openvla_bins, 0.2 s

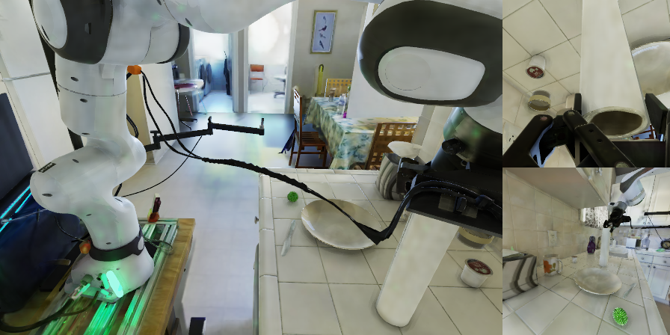R 286 66 387, 24 57 79, -87 -24 43, 64. Camera 490, 1 -89 -46

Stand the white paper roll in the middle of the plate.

128 125 126 128 128 128 69
